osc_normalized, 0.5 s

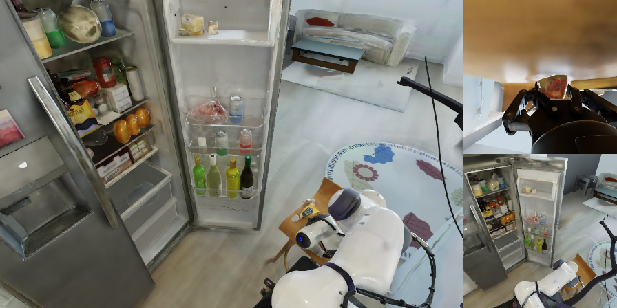R 247 -649 607, 3 -84 -55, 100 6 -2, 66. Camera 33 238 1756, 55 -51 -66, -68 -74 0

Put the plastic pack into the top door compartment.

[0.000, -0.002, 0.116, -0.004, -0.002, 0.001, 0.54]
